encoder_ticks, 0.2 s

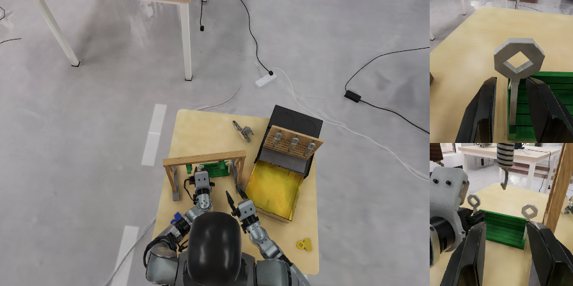R joints -2 -34 31 -29 19 0 -8, 261 -46 119, 86 51 -6, 52 -86 0, 34. L joints -32 17 -43 12 -34 -2 53, 367 80 35, 95 17 -27, 18 -98 1, 26. Camera 9 22 1073, 42 1 -91, 7 -100 2
2026,1665,2406,1714,2267,2047,1959,34,1684,2236,1564,2185,1657,2028,2656,26

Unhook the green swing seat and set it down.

2026,1665,2406,1714,2267,2047,1959,34,1694,2240,1559,2157,1657,2040,2670,26
